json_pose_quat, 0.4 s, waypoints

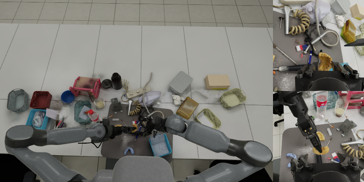R 349 -35 183, 12 58 -81, 98 -21 0, 83. L 351 7 139, 28 -68 -68, -16 -73 67, 36. Camera 73 -24 1303, 43 1 -90, 3 -100 0
{"right": {"position": [0.349, -0.035, 0.183], "rotation": [0.197, -0.740, -0.595, -0.242], "gripper": 0.083}, "left": {"position": [0.351, 0.007, 0.139], "rotation": [0.369, 0.915, -0.021, 0.162], "gripper": 0.036}}

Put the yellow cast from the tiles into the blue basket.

{"right": {"position": [0.353, 0.000, 0.135], "rotation": [0.196, -0.741, -0.596, -0.238], "gripper": 0.080}, "left": {"gripper": 0.000}}
